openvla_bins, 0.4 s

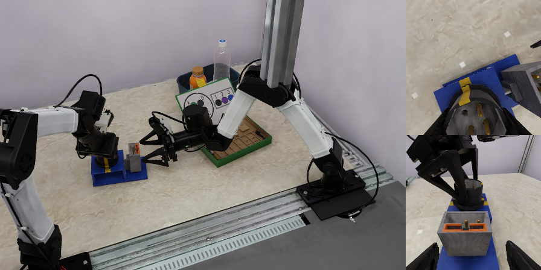R -176 48 1255, -97 26 -2, -18 -63 75, 79. L -287 53 1220, 11 38 92, 98 11 -16, 56. Camera 909, -1 -77 -64

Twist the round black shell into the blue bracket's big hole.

119 132 129 128 128 128 215 127 131 130 129 127 127 42
